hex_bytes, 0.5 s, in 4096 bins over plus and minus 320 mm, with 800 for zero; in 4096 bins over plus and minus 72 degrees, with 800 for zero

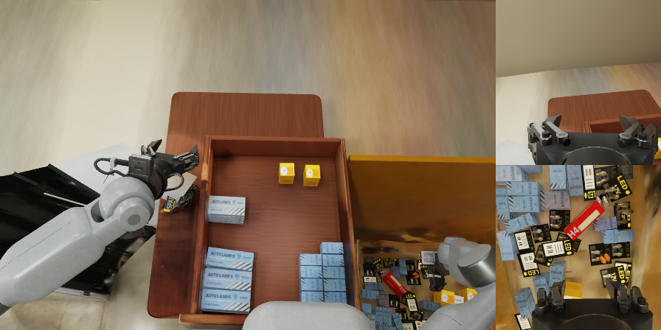R 644 1478 291, 13 99 -6, 11 5 99, 62. L -167 858 491, 16 57 81, 98 -2 -18, 89. Camera 1249, 0 89 45, 100 0 0

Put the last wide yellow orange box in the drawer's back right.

67E77C8D27CC7688B24C5800800800800800800000
